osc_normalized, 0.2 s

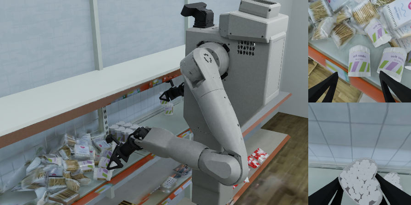R 537 -334 157, 90 4 -43, 5 -100 2, 50. L 331 396 81, 62 35 -70, 48 -87 -1, 76. Camera -678 1473 913, 54 -77 -34, -81 -58 0

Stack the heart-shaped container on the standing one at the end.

[0.005, -0.017, -0.001, 0.001, -0.002, -0.003, 0.02, 0.006, 0.003, -0.003, -0.001, -0.004, -0.002, -0.70]
